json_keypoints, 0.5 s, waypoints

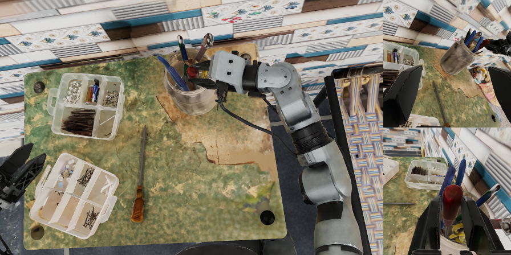R 413 34 211, 29 91 -29, 95 -26 15, 19. L 279 348 232, 76 -63 -16, -43 -67 60, 72. Camera 148 -9 848, 24 9 -97, -7 -99 -11
{"right": {"points": [377.5, -75.0, 245.4, 393.8, 39.5, 208.0, 431.2, 29.4, 213.9]}, "left": {"points": [187.8, 423.0, 251.3, 259.2, 316.5, 259.9, 299.0, 378.6, 204.6]}}

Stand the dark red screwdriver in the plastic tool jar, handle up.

{"right": {"points": [376.0, -73.4, 244.0, 400.5, 38.7, 207.3, 419.6, 33.7, 210.4]}, "left": {"points": [187.8, 422.8, 251.4, 259.1, 316.3, 260.0, 299.0, 378.3, 204.8]}}
